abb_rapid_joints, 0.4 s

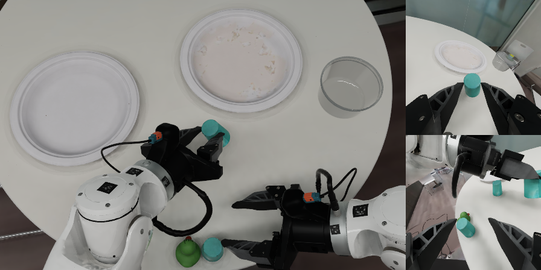R joints -128 -30 81 -130 45 18 19, 254 -61 92, 37 78 -51, 76 -57 -32, 59. L joints 84 -70 -56 -108 -40 44 0, 419 -75 93, 51 -69 -52, -62 -71 33, 33. Camera 168 20 750, 35 -12 -93, -31 -95 0
T_ROB_R: MoveAbsJ [-128.3,-29.5,81.5,-129.9,44.8,18.4,18.6], vmax, fine, tool0;
T_ROB_R: g_MoveTo 59.3;
T_ROB_L: MoveAbsJ [83.9,-70.2,-56.3,-107.6,-40.0,44.2,-0.3], vmax, fine, tool0;
T_ROB_L: g_MoveTo 33.1;

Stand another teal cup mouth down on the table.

T_ROB_R: MoveAbsJ [-124.4,-23.9,75.9,-133.0,31.1,18.8,19.7], vmax, fine, tool0;
T_ROB_R: g_MoveTo 60.0;
T_ROB_L: MoveAbsJ [68.8,-66.5,-43.5,-101.5,-34.7,46.9,-5.6], vmax, fine, tool0;
T_ROB_L: g_MoveTo 0.0;
